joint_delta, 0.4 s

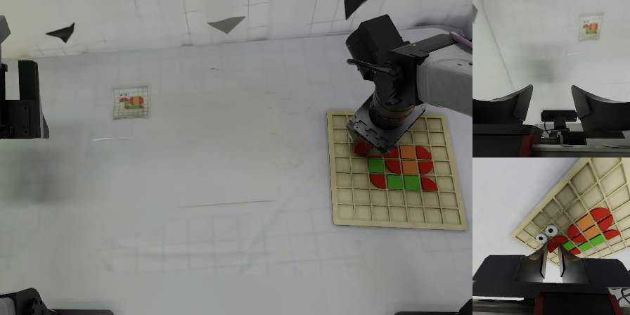R joints 21 105 65 -44 14 65, 308 -200 24, 18 -19 -96, -70 -71 1, 23. L joints 10 76 63 -52 4 9, 275 350 148, 42 -1 -91, -1 -100 0, 87. Camera 6 11 682, 39 2 -92, 1 -100 -2

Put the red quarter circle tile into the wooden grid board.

R501499499500503499513
